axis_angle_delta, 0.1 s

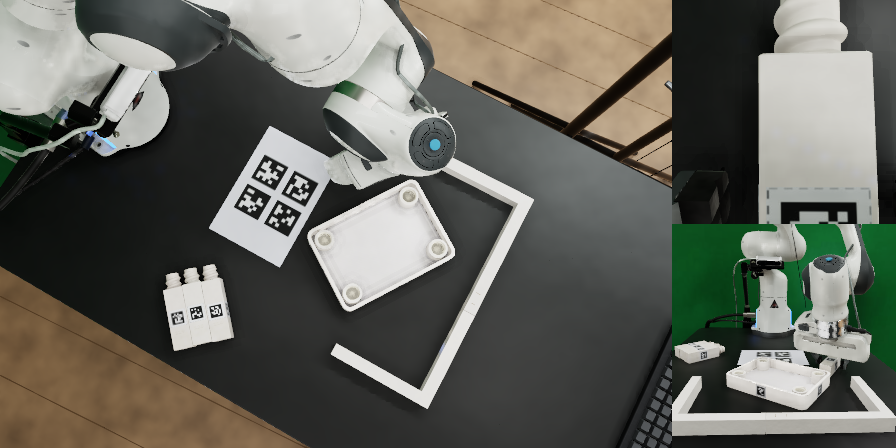R 403 127 24, -32 20 -92, 57 82 -2, 57. Camera 479 -200 1058, -7 16 -98, 91 42 1

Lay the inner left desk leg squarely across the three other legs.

position: 0.1 0.0 -0.1; rotation: 0.54 -0.30 0.79 1.6; gripper: 5.8
